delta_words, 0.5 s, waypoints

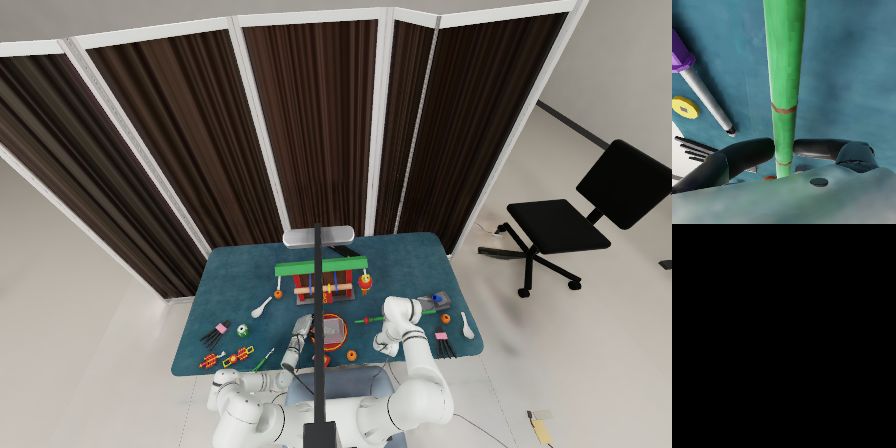R 250 1204 530, 50 86 -13, -13 22 97, 13, tips 3 106 105, -9 118 135, -14 82 80, -29 82 69, -48 84 66. L -108 1201 479, 85 51 8, -10 1 99, 74, tips -2 81 126, 11 145 140, 14 82 76, 29 81 63, 47 85 58. Camera 1255, -3 73 69, 100 4 0

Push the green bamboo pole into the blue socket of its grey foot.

R left 19 up 50 near 4 tipaway 4 cw 2 tipleft 15 close 13 L left 2 up 2 tipaway 0 open 21t501492504i499508499m500500500
